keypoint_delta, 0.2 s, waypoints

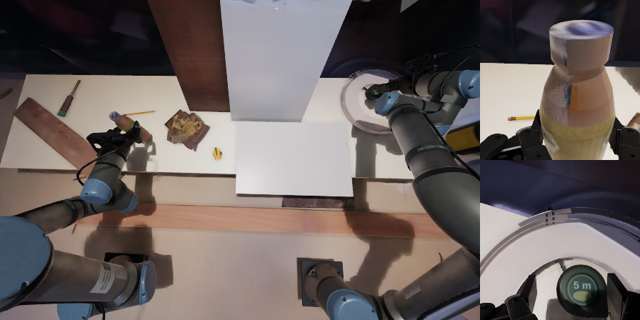R 594 749 486, -18 82 55, 95 0 32, 68. L -450 691 290, -5 43 90, 100 0 5, 57. Camera 842, -2 98 21, 100 2 0

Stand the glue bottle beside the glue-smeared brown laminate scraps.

R500500500495500499504500502 L499501500460499498540499502
